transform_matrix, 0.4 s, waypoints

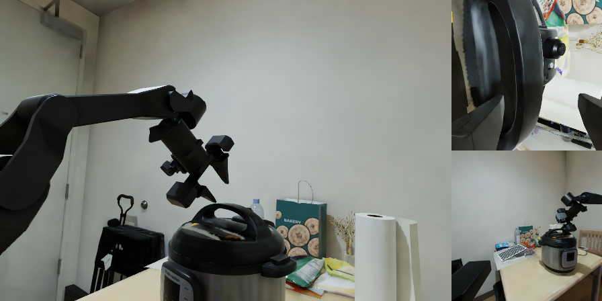R 483 -67 356, 70 -28 -65, 59 -28 76, 52. Camera -29 -283 401, 93 37 8, 36 -93 4
matrix: 0.394 0.590 0.705 0.483 0.918 -0.282 -0.278 -0.067 0.035 0.757 -0.653 0.356; gripper: 0.052

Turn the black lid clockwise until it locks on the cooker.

matrix: 0.362 0.585 0.726 0.471 0.932 -0.250 -0.263 -0.065 0.027 0.771 -0.636 0.379
